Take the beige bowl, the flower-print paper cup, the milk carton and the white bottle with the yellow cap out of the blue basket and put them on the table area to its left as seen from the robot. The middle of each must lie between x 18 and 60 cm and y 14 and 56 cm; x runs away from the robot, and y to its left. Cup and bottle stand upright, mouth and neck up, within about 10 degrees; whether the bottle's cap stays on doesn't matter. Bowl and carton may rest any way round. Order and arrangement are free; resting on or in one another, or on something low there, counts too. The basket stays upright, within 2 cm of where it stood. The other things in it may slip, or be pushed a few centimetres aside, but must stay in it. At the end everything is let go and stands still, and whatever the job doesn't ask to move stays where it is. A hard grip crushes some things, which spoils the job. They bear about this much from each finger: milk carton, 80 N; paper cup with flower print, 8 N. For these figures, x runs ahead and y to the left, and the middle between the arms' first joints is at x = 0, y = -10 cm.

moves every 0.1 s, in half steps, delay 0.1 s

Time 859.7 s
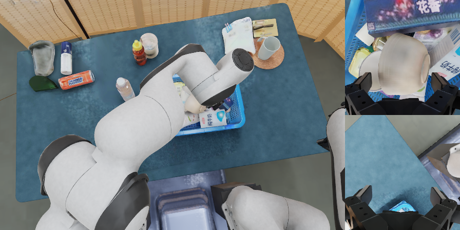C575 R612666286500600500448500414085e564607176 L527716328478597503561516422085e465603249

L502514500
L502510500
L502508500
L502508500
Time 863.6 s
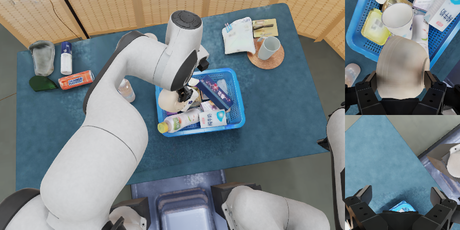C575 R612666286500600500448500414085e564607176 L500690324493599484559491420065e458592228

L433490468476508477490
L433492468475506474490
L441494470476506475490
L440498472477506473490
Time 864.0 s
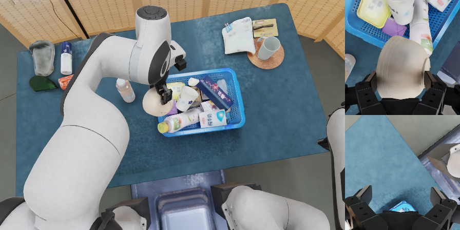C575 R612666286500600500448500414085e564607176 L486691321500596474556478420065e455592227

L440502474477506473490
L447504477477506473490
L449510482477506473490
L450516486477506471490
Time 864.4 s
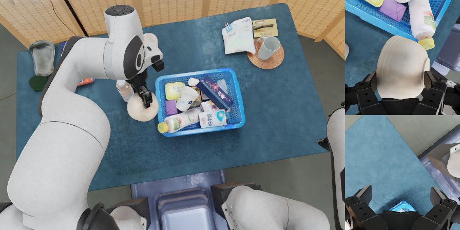C575 R612666286500600500448500414085e564607176 L472692318506593464553467422065e452592228

L455520489477506471490
L455524493476506469490
L452524494476506469490
L455522499478504469490
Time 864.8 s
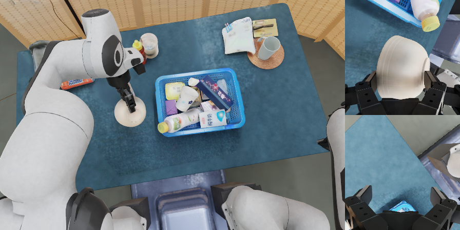C575 R612666286500600500448500414085e564607176 L458697314512588454548454425065e448594233

L453524503478504469490
L450528504478506469490
L454526507477506471490
L451532509479506473490
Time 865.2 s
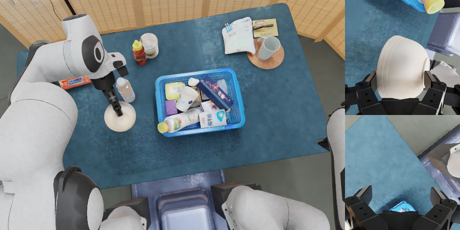C575 R612666286500600500448500414085e564607176 L447703311520581445543443430065e442597240

L447540510478506475490
L449538508482508478490
L445546507482508480490
L445550507482508480490
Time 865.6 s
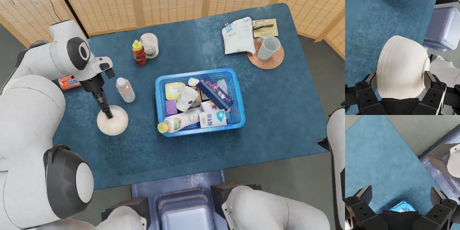C575 R612666286500600500448500414085e564607176 L438710310526575439538434436065e436602248

L449548508484508480490
L449554510484508480490
L449558510484508480490
L453556511486508481490
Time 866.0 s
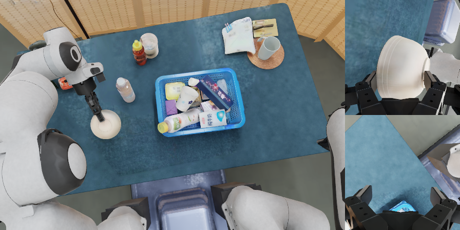C575 R612666286500600500448500414085e564607176 L429719309529568433534427440065e430609255

L455562509484508480490
L459566510486508481490
L469554512487508481490
L481552514491506484490
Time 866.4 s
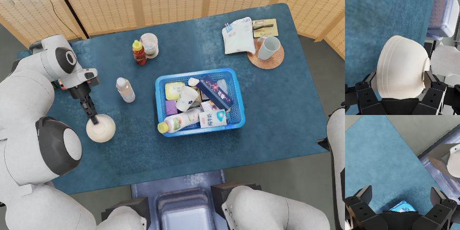C575 R612666286500600500448500414085e564607176 L422728308531563429529422444065e426616261

L489546516494506489490
L495540515498506491490
L499526516500506492490
L501524516500504492490
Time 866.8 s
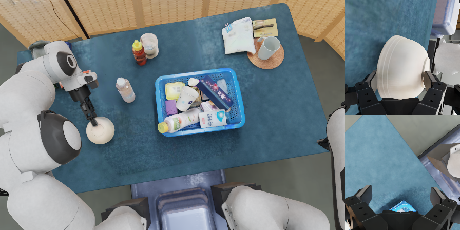C575 R612666286500600500448500414085e564607176 L420736308532560427527420447065e423622266

L501522516502504492490
L501522516502504492490
L501522515502504492490
L503522515502504492490
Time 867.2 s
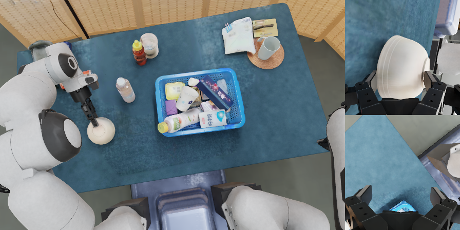C575 R612666286500600500448500414085e564607176 L420739308533559427527420447065e422624267

L503522515501504494490
L503522515501506494490
L503518515501506494490
L503512515501506494490
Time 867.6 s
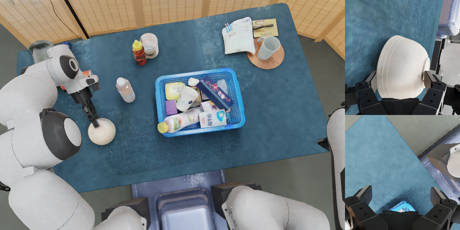C575 R612666286500600500448500414085e564607176 L420742308533560427527420447065e421626268

L503506515502504492490
L503504517502504492490
L503502517501504494490
L505502515501504494490
L505502515501504494490
L505502515499504494490
L505502515499504494490
L505502515499504494490
L505502513499504494490
L505502513499504494490
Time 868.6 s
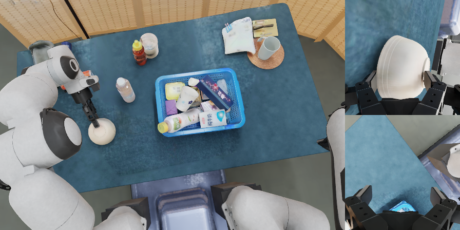C575 R612666286500600500448500414085e564607176 L419743308533560427527420446065e421627268

L506500511499504494490
L506498509499504494490
L507496507499504494490
L507496507499504494490
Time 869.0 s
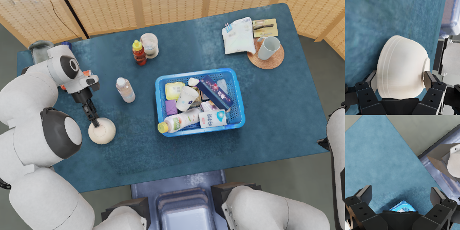C575 R612666286500600500448500414085e564607176 L419744309533560427526420446065e421627269

L507496507499504494490
L507496507499504494490
L507496507499504494490
L507496507499504496490
L507496507
L507498505
L505498503
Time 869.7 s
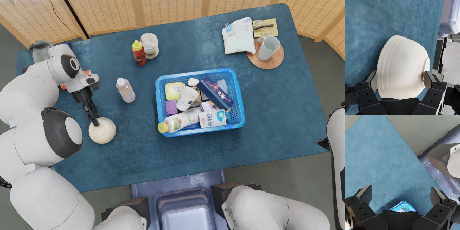C575 R612666286500600500448500414085e564607176 L419743309533559427524420446065e421628269

hold
hold
hold
hold
hold
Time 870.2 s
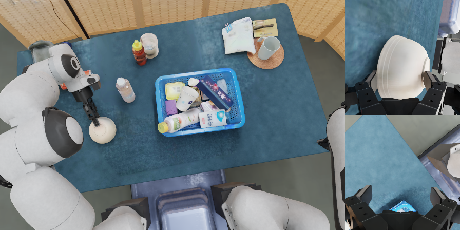C575 R612666286500600500448500414085e564607176 L420743309532559426524419446065e421628269

hold
hold
hold
hold
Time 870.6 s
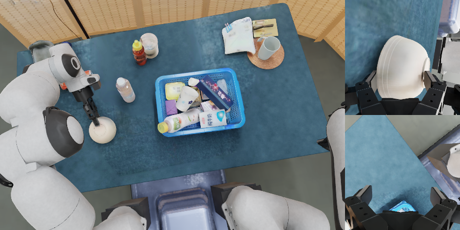C575 R612666286500600500448500414085e564607176 L420743310532559426523419446065e422628270

hold
L502500500500498498514
L502500500500498498514
L502500500500498498514
L502500500500498498508
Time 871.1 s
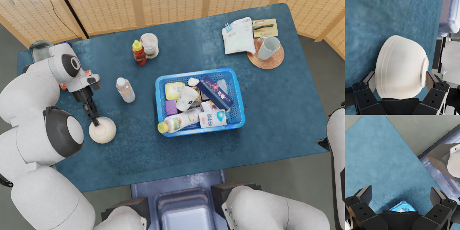C575 R612666286500600500448500414085e564607176 L420743309532559426523419446074e422628270

hold
hold
L504500501
L504500501
hold
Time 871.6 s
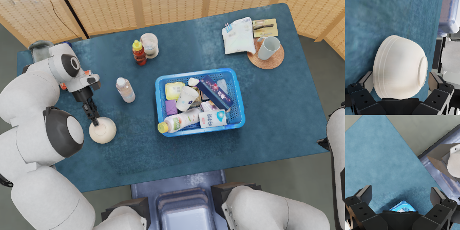C575 R612666286500600500448500414085e564607176 L420743309533559426523419446078e422628270

hold
hold
L489496522
L481492543
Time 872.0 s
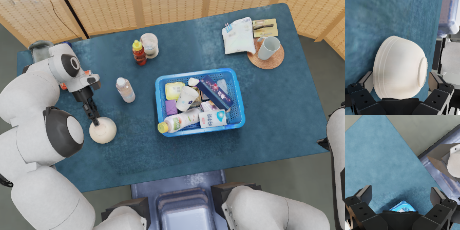C575 R612666286500600500448500414085e564607176 L420743310533559426523419446078e421629270

L473460562
L469432571
L482408568504500503500
L498394563505498503500
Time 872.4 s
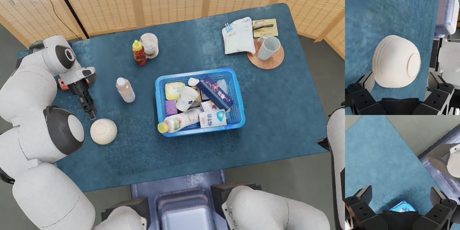C575 R612666286500600500448500414085e564607176 L417737317534558426523419446078e421631271

L532390543513494509500
L560386526518490512500
L584384509521486516500
L597382493523484519500
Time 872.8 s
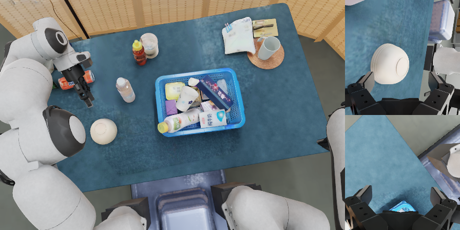C575 R612666286500600500448500414085e564607176 L420722325536563431525422442078e423627269

L606388482526482522500
L609394475526480522500
L609402473528478522500
L608408471528478522500
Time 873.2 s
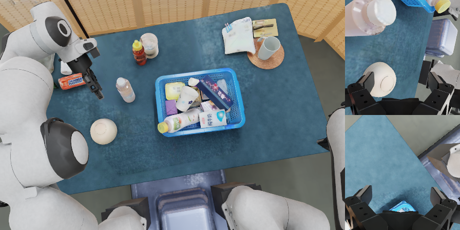C575 R612666286500600500448500414085e564607176 L435705328537573443534432436078e431611258

L602426471526478522500
L595442472525480519500
L579462473521482516500
L580482477521482516500
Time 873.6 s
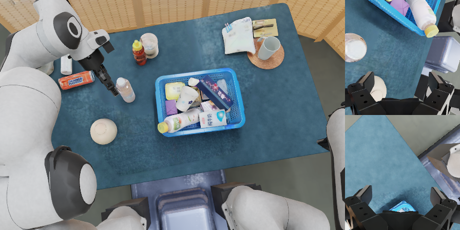C575 R612666286500600500448500414085e564607176 L450692328537582456545443431078e440600245

L584494480523480517500
L573502480519482516500
L578512479521480516500
L582518478523480519500
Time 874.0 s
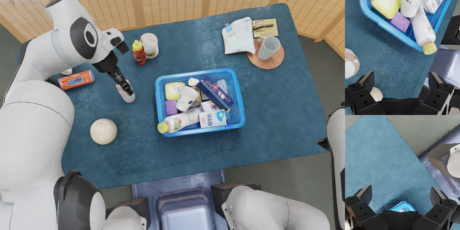C575 R612666286500600500448500414085e564607176 L462689328536588467553452430078e446595235

L576522478523480517500
L578530477523480517500
L578536477525480517500
L576540477525480517500
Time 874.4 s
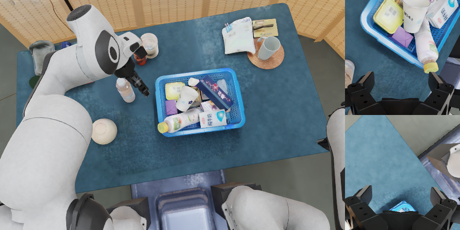C575 R612666286500600500448500414085e564607176 L474692328533592480561463430078e450592229

L578544477525480517500
L578544477525480517500
L576542478525480517500
L576542478525482515500
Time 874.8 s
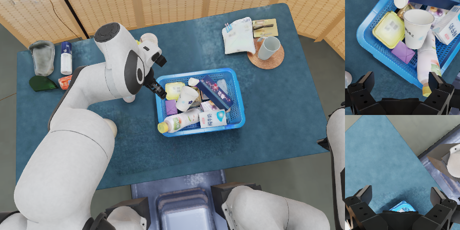C575 R612666286500600500448500414085e564607176 L489700328527596494570476433078e454591224

L573542480525482515500
L567538481525482517500
L545528480519488516500
L532524484517490516500
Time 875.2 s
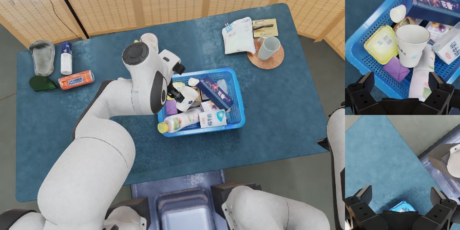C575 R612666286500600500448500414085e564607176 L500705328525597505576484437078e457591223

L523522488515492515500
L520522492515492515500
L522522492514494513500
L522522492512496511500
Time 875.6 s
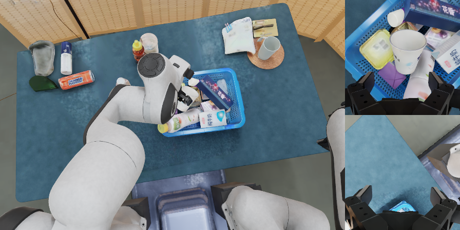C575 R612666286500600500448500414085e564607176 L505707327520597512579491440078e458591222

L520522494512498511500
L515522495510498510500
L515520495511498508500
L518520493511498508500
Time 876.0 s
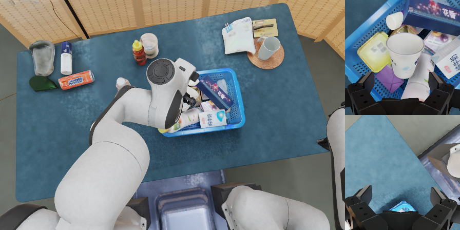C575 R612666286500600500448500414085e564607176 L508709327518597515581494442078e459591223

L518518493511500508500
L514516493509500508500
L508512491507502505500
L504510493505502505500
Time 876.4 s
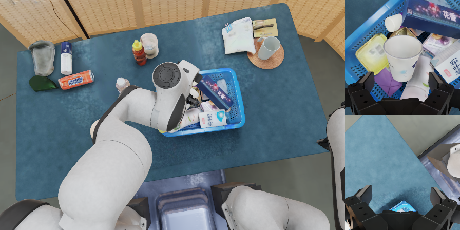C575 R612666286500600500448500414085e564607176 L510710327516597517582497443078e459592224

L502510492505502505500
L502510492505502505500
L502510492505502505500
L502510492505502505500
L502510492505502505500
L501508494505502505500
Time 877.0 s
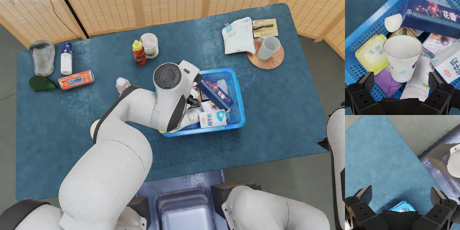C575 R612666286500600500448500414085e564607176 L510710327515597518582498442078e459592224

L501506494
hold
hold
hold
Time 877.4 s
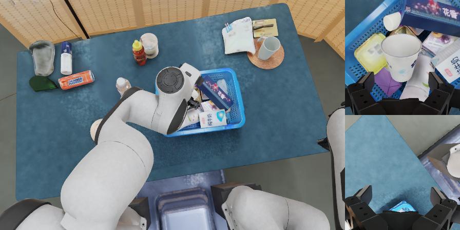C575 R612666286500600500448500414085e564607176 L511711326514597519581499442078e459592224

hold
L503526507
L508554512
L511576515498500500500
